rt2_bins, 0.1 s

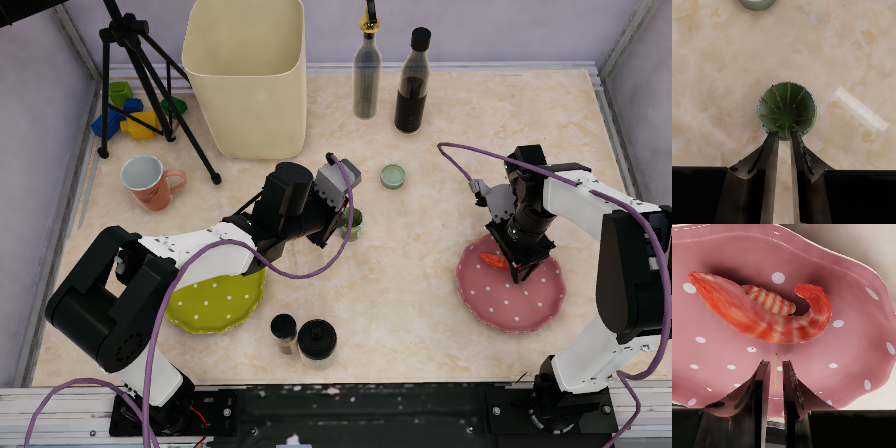R 237 -288 31, -1 3 -100, 42 -90 -3, 7. L 325 32 85, 55 -64 -53, -76 -65 0, 7. Camera -159 30 953, 48 1 -88, -1 -100 -1

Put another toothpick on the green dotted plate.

0 128 128 128 128 128 128 237 128 128 128 128 128 128 234
